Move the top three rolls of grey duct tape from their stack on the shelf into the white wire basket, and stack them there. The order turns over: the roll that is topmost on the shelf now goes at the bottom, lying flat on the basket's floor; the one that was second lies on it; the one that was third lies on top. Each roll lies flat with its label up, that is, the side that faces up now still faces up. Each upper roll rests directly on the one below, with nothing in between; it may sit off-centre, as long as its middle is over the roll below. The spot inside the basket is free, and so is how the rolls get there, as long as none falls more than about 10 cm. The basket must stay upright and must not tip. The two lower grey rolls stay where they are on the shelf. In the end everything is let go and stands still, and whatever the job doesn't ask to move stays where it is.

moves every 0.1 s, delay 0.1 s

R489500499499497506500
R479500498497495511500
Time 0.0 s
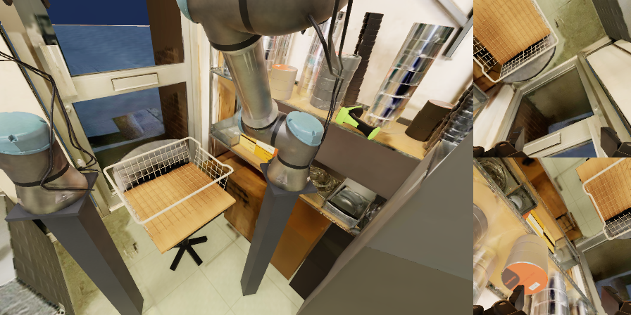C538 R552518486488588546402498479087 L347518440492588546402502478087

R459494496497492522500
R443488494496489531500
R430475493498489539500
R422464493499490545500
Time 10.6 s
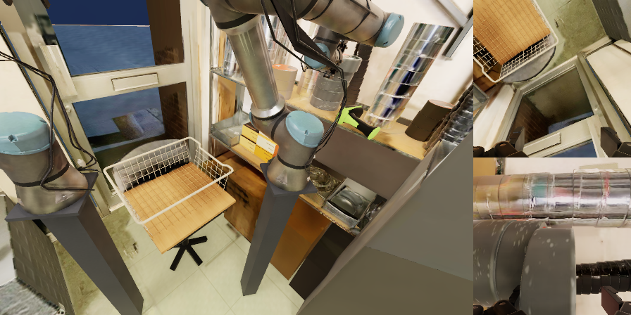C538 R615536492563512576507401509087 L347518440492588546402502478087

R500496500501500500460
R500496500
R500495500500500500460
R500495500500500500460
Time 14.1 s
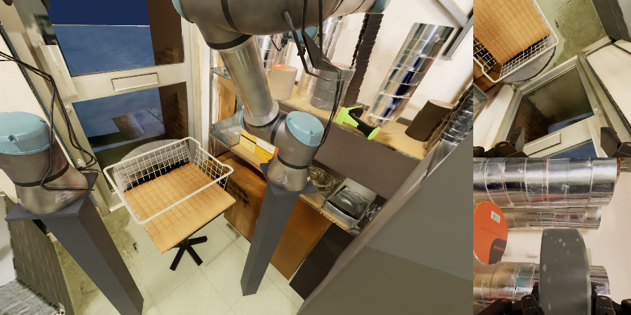C538 R567521501526514596504401513051 L347518440492588546402502478087

R379528515495463501490
R381535512495463500490
R382542510494463500490
R383547506494463499490
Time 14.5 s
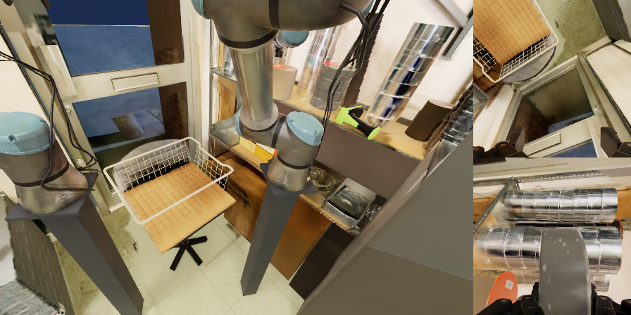C538 R541526504500517598500402517051 L347518440492588546402502478087

R384550503494463499490
R385554499494464499490
R387556496494464498490
R388558492494465498490
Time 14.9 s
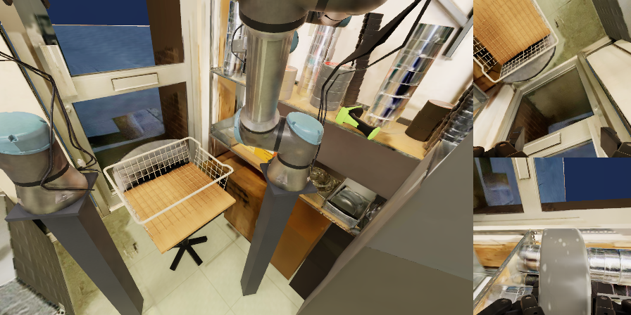C538 R514537505470522593494402521051 L347518440492588546402502478087

R389559488494465497490
R390560482495466497490
R391559478495466497490
R392558472496466496490
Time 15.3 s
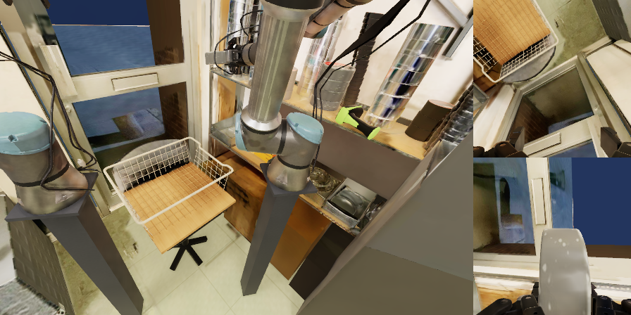C538 R487551503446527579485404523051 L347518440492588546402502478087

R393557467496467496490
R396558462496467496490
R398560458496468496490
R403564454497469495490
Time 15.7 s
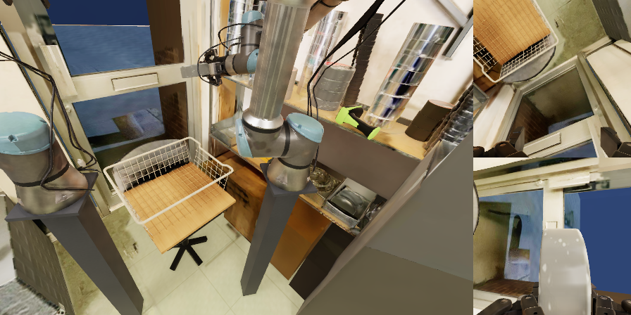C538 R462565496427532561476405521051 L347518440492588546402502478087

R407568451497469495490
R413574449497470495490
R419579448498471495490
R426585448498473495490
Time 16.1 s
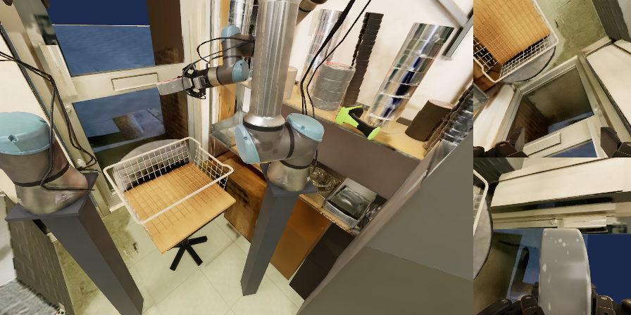C538 R437583483415537537466407515051 L347518440492588546402502478087

R432591448498474496490
R440597451499476496490
R447602453499477496490
R455607458499479496490
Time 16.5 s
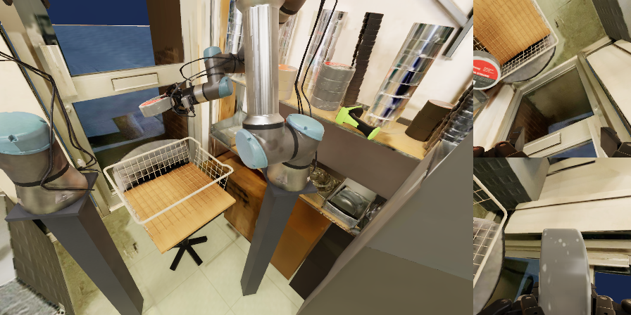C538 R423601473411540520461408509051 L347518440492588546402502478087

R462611462499481496490
R470615468499483496490
R477618474500485497490
R484621480500487497490
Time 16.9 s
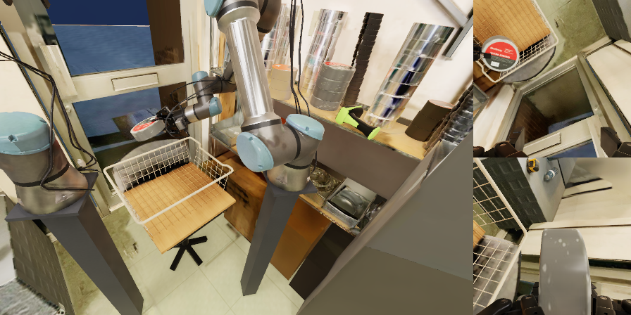C538 R413627464410543505457410503051 L347518440492588546402502478087

R490622485500489498490
R494618489500491498490
R497613492500492498490
R499595494500494498490
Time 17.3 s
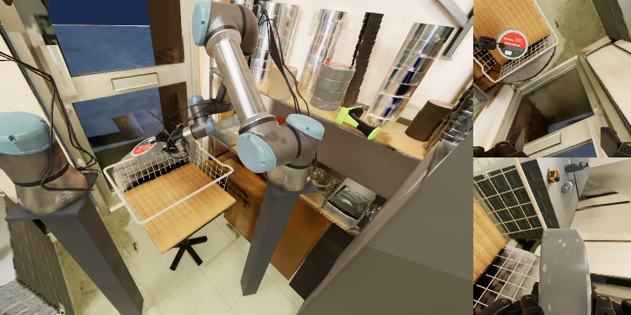C538 R409659461411545496455411498051 L347518440492588546402502478087

R500578495499495498490
R501553496499497499490
R501533497
R502518498
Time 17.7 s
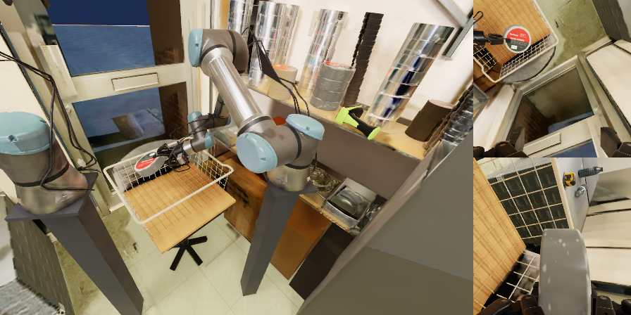C538 R409676460412547493453412497051 L347518440492588546402502478087

R501509499
R501505499
R501502499
hold
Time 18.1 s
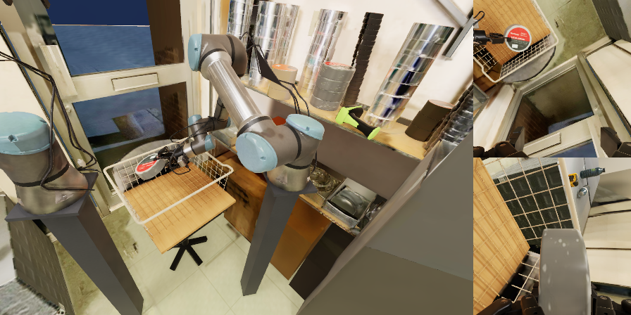C538 R409679460412547492453412497051 L347518440492588546402502478087

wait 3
R500514500
R501529500501500500490
R501545500
R501558501
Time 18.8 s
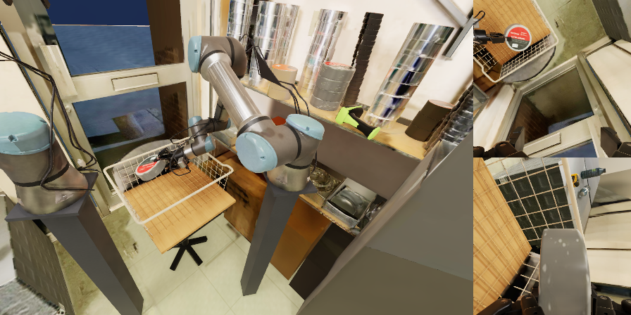C538 R410681460412547492454411497051 L347518440492588546402502478087

R501561501
R501562501
R501558501
R501554501
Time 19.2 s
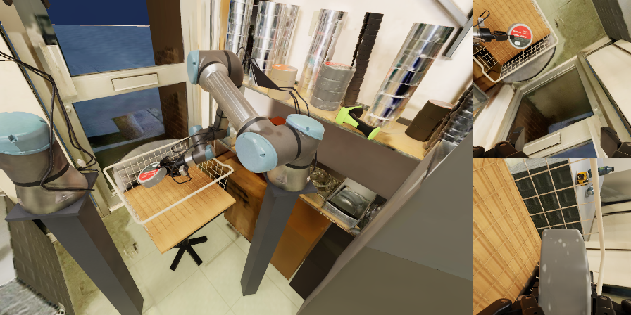C538 R410697460412546492454411496051 L347518440492588546402502478087

R501548501
R500542500
R500531500500499500536
R500522500500499500536
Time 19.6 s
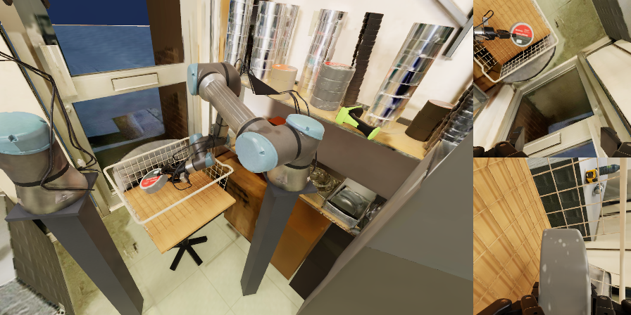C538 R410707460412547492454411496051 L347518440492588546402502478087

R500513500500499500536
R500507500500500500536
R500504500500500499533
R500503500500500499517
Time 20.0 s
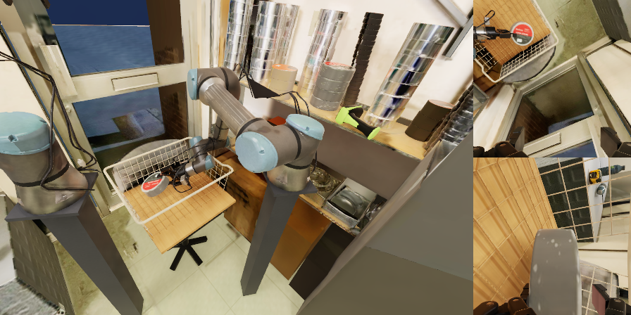C538 R410711460412546492454411496085 L347518440492588546402502478087

hold
hold
hold
R502506500501500497500
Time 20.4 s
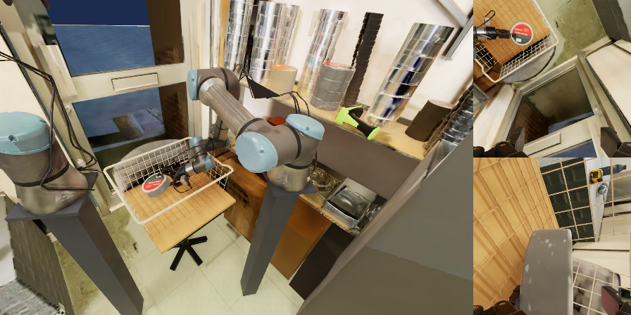C538 R410711460412547492453412496087 L347518440492588546402502478087

R503511500501501495500
R509515500501501492500
R514518500501500491500
R521514501501500491500
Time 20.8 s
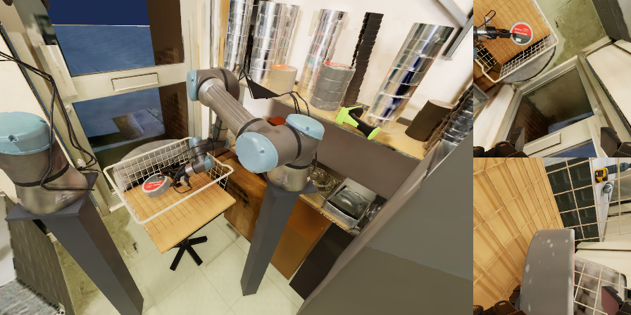C538 R411714460414550493450414496087 L347518440492588546402502478087

R526510502500500492500
R530506503500500493500
R531503503500500494500
R525487502500501496500
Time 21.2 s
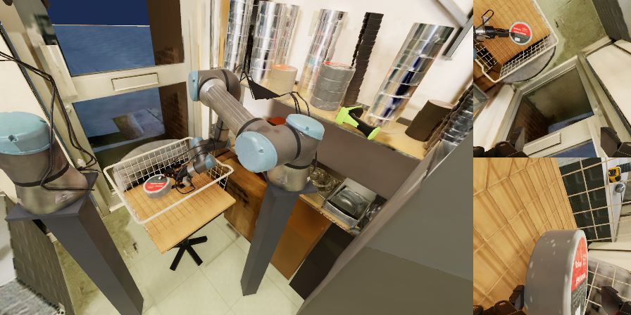C538 R417717460418557493443418495087 L347518440492588546402502478087

R518471502
R512443502500502498500
R509421502
R508402502500503499500
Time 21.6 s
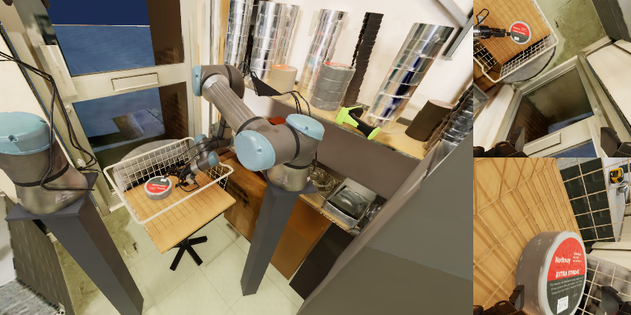C538 R421711460419559493441419495087 L347518440492588546402502478087

R507390501500503499500
R509383502500504499500
R511380503500505498500
R518380508500507498500
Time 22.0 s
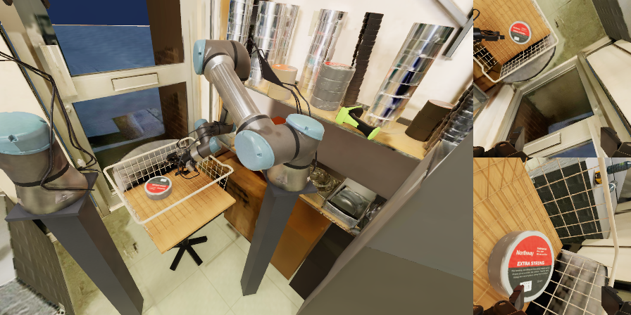C538 R423686461420560495440420497087 L347518440492588546402502478087

R524381512500509498500
R534384519500512498494
R542387524500514498494
R552394530500517498489
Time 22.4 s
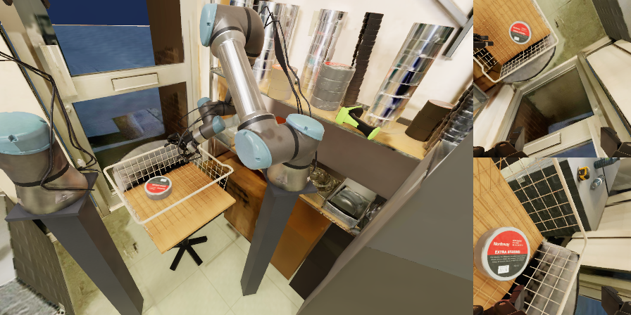C538 R429655465421562502439421502087 L347518440492588546402502478087

R560399534500520497489
R569405536500522497488
R575410537500524497489
R581414536499525497488
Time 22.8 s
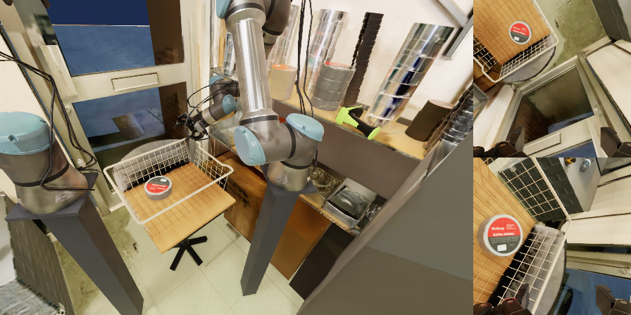C538 R441633472424563513438422511077 L347518440492588546402502478087

R584417534499526497489
R586418531499527497487
R588418528499527497489
R588417523499528497486
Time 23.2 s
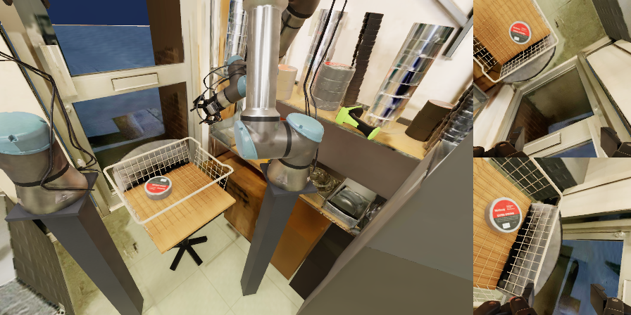C538 R461613481430565528439424524066 L347518440492588546402502478087

R589417519498528498488
R589417515498528498486
R590417512498528498488
R591417510498529498487
